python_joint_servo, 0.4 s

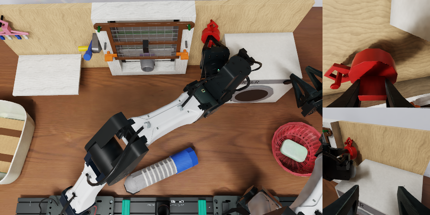R joints -45 64 47 -6 -70 -23, 309 -338 311, 89 43 -14, 44 -90 0, 42. L joints -53 125 98 4 -54 71, 449 -135 234, 97 4 -22, -22 -2 -97, 26. Camera 13 8 914, 33 0 -94, 0 -100 0
right.servo_j([-0.793, 1.122, 0.817, -0.104, -1.228, -0.393])
right.gripper.move(0.042)
left.servo_j([-0.925, 2.185, 1.708, 0.077, -0.941, 1.232])
left.gripper.move(0.026)

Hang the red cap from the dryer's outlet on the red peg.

left.servo_j([-0.926, 2.186, 1.692, 0.083, -0.943, 1.235])
left.gripper.move(0.000)
